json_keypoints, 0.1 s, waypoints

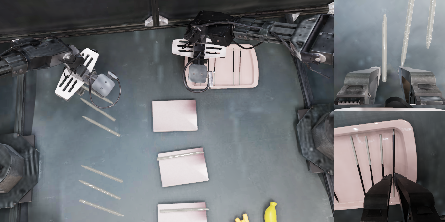R 276 -111 18, -1 -1 -100, 20 98 -1, 0. L 216 230 44, 0 1 -100, -83 56 1, 27. Camera -184 14 937, 32 -2 -95, -10 -100 -1
{"right": {"points": [276.8, -109.5, 137.7, 273.7, -120.9, 17.9, 277.7, -101.3, 17.6]}, "left": {"points": [216.2, 228.7, 163.8, 196.8, 243.2, 44.0, 235.5, 216.8, 43.7]}}

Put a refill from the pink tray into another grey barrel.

{"right": {"points": [277.1, -108.6, 155.6, 275.3, -118.7, 35.6, 279.1, -99.1, 35.6]}, "left": {"points": [210.5, 210.4, 153.3, 192.4, 224.2, 33.1, 231.2, 197.0, 33.5]}}
